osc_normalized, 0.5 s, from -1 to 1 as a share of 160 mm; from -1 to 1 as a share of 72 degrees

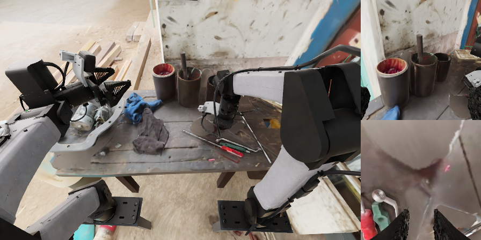R 314 -171 60, 11 -7 -99, 90 -42 13, 26. L 308 188 301, 74 -67 -10, -67 -74 2, 94. Camera -67 -17 575, 62 4 -78, 4 -100 -2

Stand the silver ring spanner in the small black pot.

[0.080, 0.028, 0.021, 0.015, -0.041, -0.001, 0.44, 0.000, 0.000, 0.000, 0.000, 0.000, 0.000, -1.00]
